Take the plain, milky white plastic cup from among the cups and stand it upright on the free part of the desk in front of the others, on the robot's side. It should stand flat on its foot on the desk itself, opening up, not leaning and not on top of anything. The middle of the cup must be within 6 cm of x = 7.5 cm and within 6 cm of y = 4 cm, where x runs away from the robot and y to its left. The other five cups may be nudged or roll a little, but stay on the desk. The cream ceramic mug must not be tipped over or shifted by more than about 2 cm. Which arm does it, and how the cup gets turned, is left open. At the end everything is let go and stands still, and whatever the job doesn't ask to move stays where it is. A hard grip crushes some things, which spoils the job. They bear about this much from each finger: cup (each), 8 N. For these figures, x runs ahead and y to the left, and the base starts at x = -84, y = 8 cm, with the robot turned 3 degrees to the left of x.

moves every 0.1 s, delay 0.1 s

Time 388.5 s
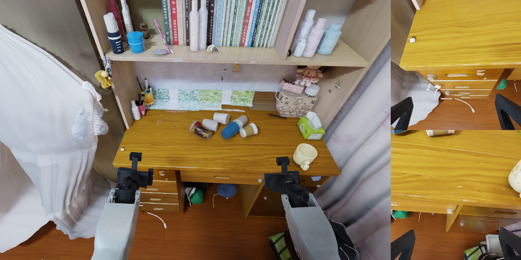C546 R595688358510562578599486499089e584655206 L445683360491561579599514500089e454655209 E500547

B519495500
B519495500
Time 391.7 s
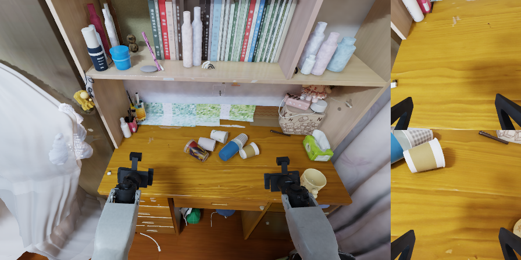C546 R595688358510562578599486499089e584655206 L445683360491561579599514500089e454655209 E500547

B519495500
B519495500
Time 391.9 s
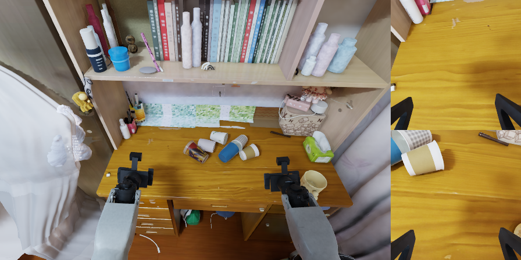C546 R595688358510562578599486499089e584655206 L445683360491561579599514500089e454655209 E500547

B520495500
B520495500
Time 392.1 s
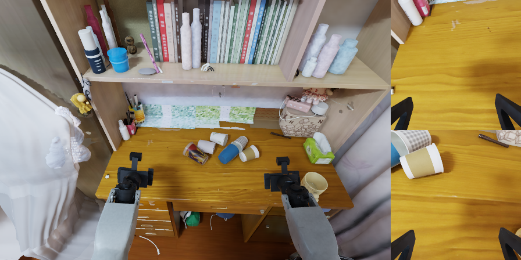C546 R595688358510562578599486499089e584655206 L445683360491561579599514500089e454655209 E500547

B520495500
B519495500
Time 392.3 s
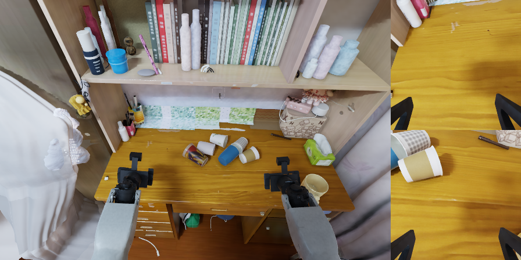C546 R595688358510562578599486499089e584655206 L445683360491561579599514500089e454655209 E500547

B519495500
B519494500
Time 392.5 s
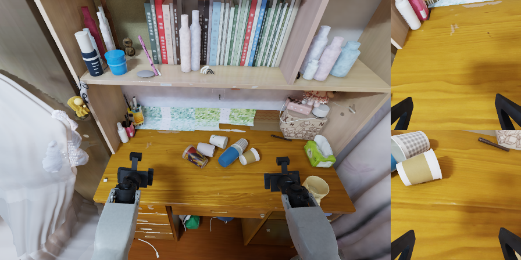C546 R595688358510562578599486499089e584655206 L445683360491561579599514500089e454655209 E500547

B519494500
B519494500
